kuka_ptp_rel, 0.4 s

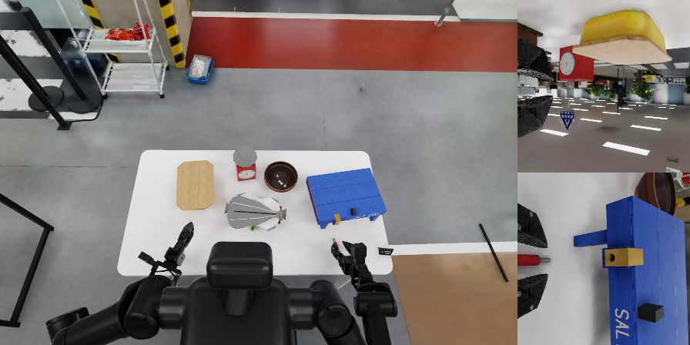R joints 51 -29 -27 -124 -32 23 13, 308 -412 57, 78 11 -62, 14 -99 0, 33. L joints 34 62 -30 -121 129 -25 -38, 355 218 145, 93 -37 0, 0 0 100, 20. Camera -88 -32 1374, 49 -2 -87, 0 -100 2

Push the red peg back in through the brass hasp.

R: PTP_REL {A1 0.03, A2 -0.25, A3 0.47, A4 0.10, A5 0.23, A6 0.25, A7 -0.05}
R: GRIP(34.4)
L: GRIP(20.6)
